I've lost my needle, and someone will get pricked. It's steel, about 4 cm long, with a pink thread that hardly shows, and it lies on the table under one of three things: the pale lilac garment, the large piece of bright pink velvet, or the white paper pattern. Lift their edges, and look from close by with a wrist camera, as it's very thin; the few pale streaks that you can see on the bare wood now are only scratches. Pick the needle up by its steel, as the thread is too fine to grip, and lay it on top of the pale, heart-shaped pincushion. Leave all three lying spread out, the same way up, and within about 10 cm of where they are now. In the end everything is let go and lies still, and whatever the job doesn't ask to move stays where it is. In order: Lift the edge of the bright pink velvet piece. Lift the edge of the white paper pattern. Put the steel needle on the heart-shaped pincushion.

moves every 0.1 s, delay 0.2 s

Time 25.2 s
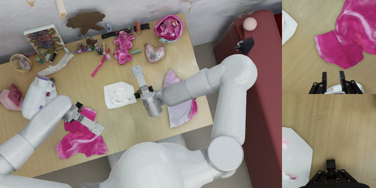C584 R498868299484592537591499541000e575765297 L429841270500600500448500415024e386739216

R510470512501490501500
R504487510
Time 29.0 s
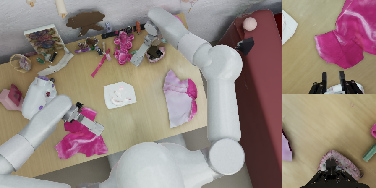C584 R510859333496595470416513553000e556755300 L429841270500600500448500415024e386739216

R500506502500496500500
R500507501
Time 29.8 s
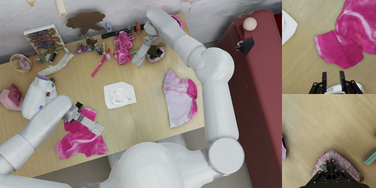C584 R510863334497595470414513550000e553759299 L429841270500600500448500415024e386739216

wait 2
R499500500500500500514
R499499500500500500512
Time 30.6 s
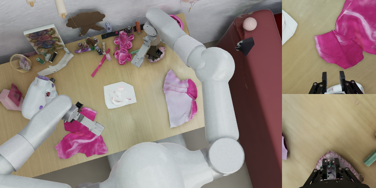C584 R510860334498595470414514549018e554756299 L429841270500600500448500415024e386739216

R511447498501500501525
R519451494501500501517
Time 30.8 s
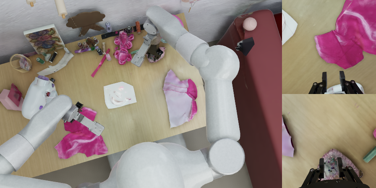C584 R511851333498595469415515550033e558750300 L429841270500600500448500415024e386739216

R515471497501500501510
R506488501
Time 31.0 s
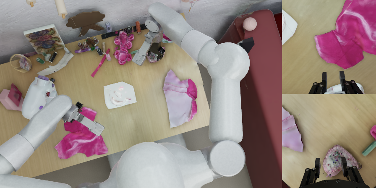C584 R514842331498595469414514549047e564743300 L429841270500600500448500415024e386739216

R501498500
hold
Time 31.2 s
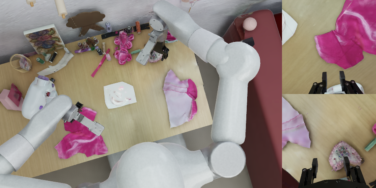C584 R515839331497595470414513549049e567740300 L429841270500600500448500415024e386739216

hold
hold
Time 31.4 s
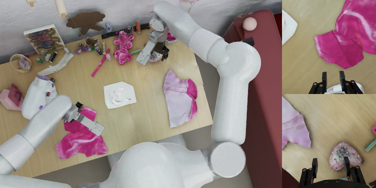C584 R515839331497595470414513549049e567740300 L429841270500600500448500415024e386739216

hold
hold
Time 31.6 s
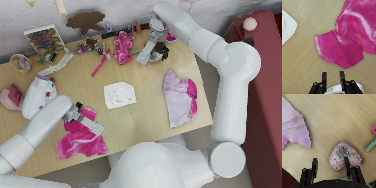C584 R515839331497595470414513550049e567740300 L429841270500600500448500415024e386739216

hold
hold
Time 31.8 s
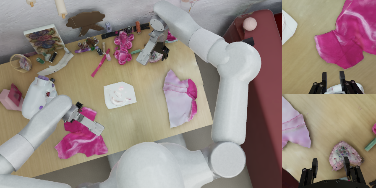C584 R516839331497595470414513550049e567740300 L429841270500600500448500415024e386739216

hold
hold
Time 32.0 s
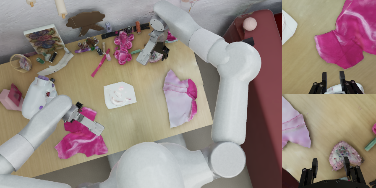C584 R516839331497595470414513550049e567740300 L429841270500600500448500415024e386739216

hold
hold
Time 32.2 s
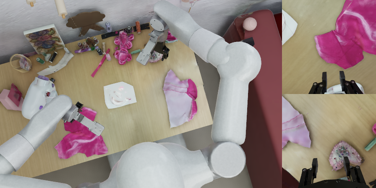C584 R516839331497595470414513550049e567740300 L429841270500600500448500415024e386739216

hold
hold
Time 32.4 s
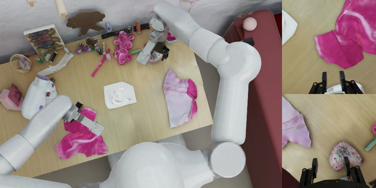C584 R516839331497595470414513550049e567740300 L429841270500600500448500415024e386739216

done
